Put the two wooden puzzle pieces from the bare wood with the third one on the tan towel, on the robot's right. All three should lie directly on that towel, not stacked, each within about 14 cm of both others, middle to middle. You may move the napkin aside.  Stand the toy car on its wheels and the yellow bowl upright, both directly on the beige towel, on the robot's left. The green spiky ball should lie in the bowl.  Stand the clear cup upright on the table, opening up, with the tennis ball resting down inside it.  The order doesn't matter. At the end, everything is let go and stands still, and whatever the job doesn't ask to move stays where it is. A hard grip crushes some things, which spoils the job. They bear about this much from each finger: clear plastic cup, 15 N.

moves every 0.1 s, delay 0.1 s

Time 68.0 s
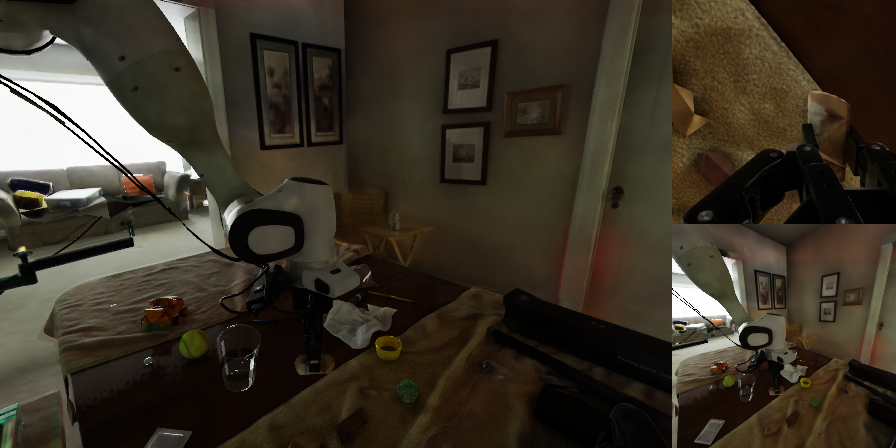C516 R489609381500600500494500600025e415462343

R512505477499484499490
R510511482499489499490
R508516489499493499490
R506519493499496499490
R507520495
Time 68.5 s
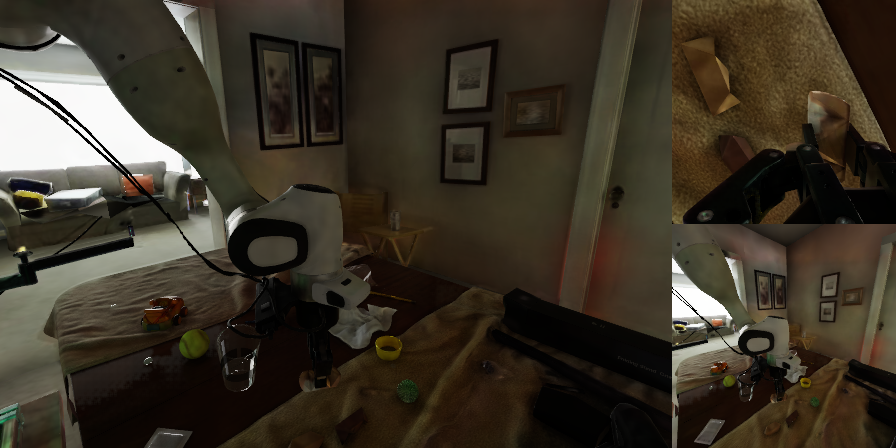C516 R491611374499600501478499598025e418462341

R508520496
R509519497
R509518497
R510517497
R510517498
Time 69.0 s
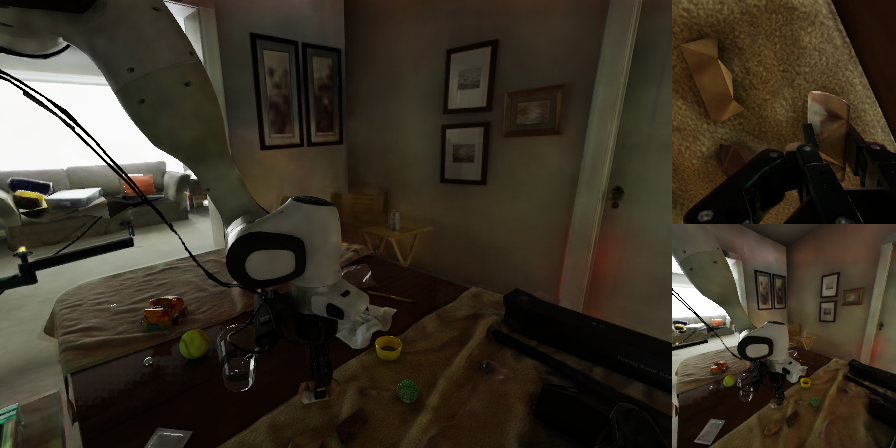C516 R491616373500600500477500597025e421464342

R510515499
R510512500
R510510501
R510508501
R510507502
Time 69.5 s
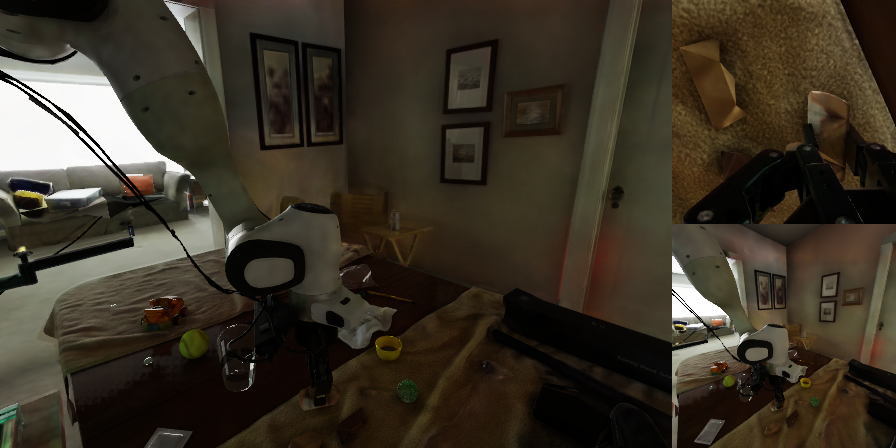C516 R491618372500600500477500597025e422465343

R510507501
R507506501
R504504501
R502502501
hold
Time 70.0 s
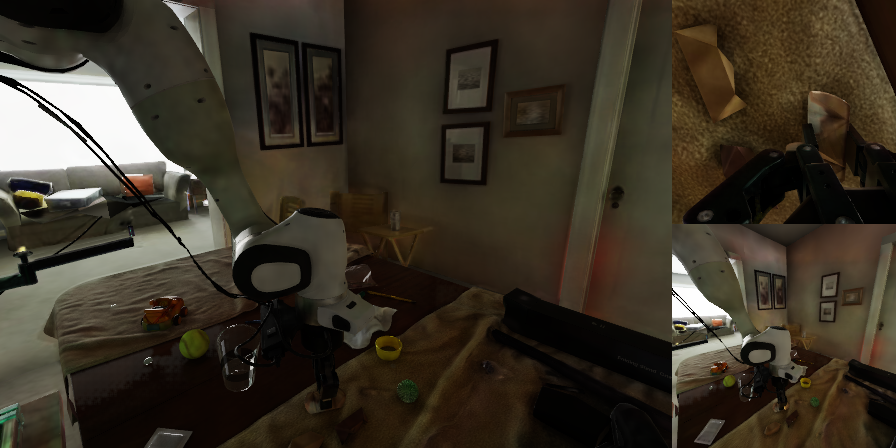C516 R493620372500600500477501597025e424467344

R499498501
R498497500
R498498499
R498498499
R498498499
R498498499
R498498499
R498498499
R498498499500499500517
R498498499500499500517
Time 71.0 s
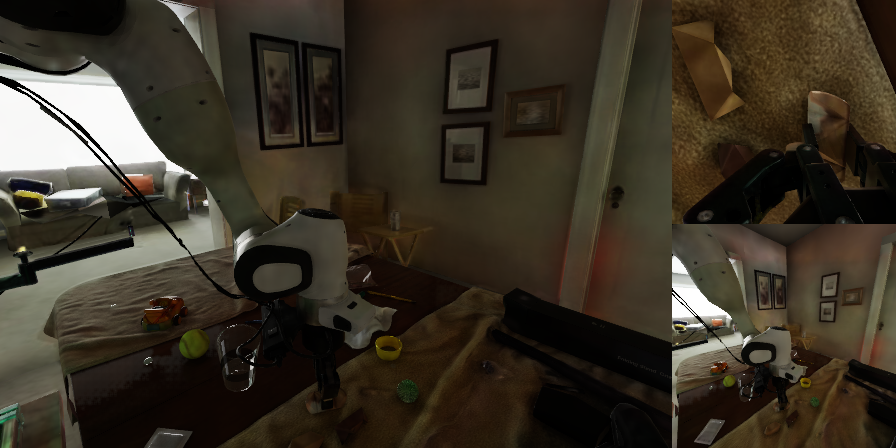C516 R494621373500600499477501597025e424468345

R498498499500499500517
R498498499500499500510
R498498499
R498499499
hold
